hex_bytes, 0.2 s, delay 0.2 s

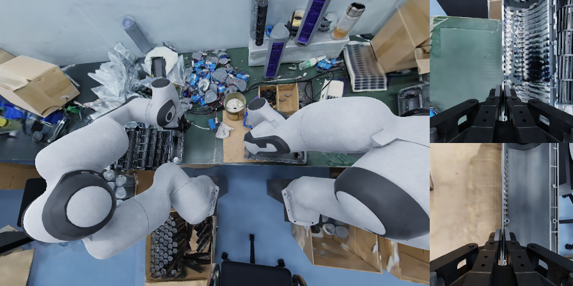R 136 875 185, 24 92 -30, -10 -29 -95, 4. L -317 797 266, -9 96 -27, -100 -9 2, 4. Camera 939, -17 96 23, 98 17 0

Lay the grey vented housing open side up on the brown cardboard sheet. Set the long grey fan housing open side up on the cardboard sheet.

7FA7F780B8028077F3FFB8147F17C37C17F17FFFF5
